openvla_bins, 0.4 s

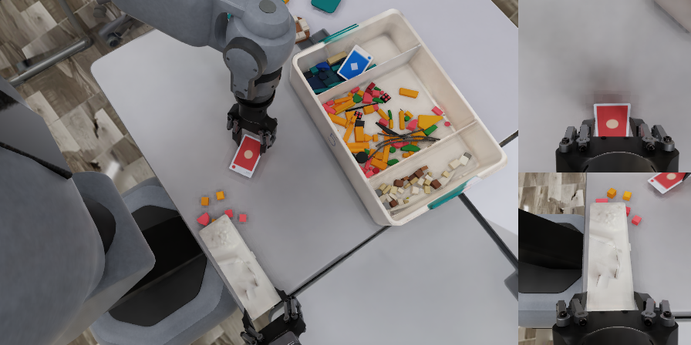R 5 246 647, -27 -20 94, 84 -53 13, 68. L -19 -52 722, -6 46 89, 91 40 -14, 51. Camera 722, 0 -24 -97

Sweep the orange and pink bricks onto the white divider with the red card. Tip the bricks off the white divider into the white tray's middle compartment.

81 123 129 128 128 128 165 129 138 123 138 140 153 116
